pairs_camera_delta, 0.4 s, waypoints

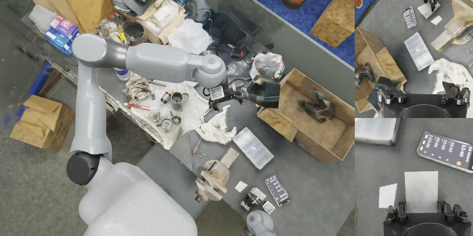R 377 414 1228, 20 2 98, 75 64 -16, 60. L 209 -43 974, 42 37 83, -90 28 33, 89. Camera 1322, 0 -25 -97

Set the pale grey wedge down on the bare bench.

R: position x=-4 y=+5 z=+7 rotation rx=-0.3 ry=-0.5 rz=-0.4 grip=-16 | L: position x=+0 y=+0 z=+0 rotation rx=-0.4 ry=+0.2 rz=-0.4 grip=+1
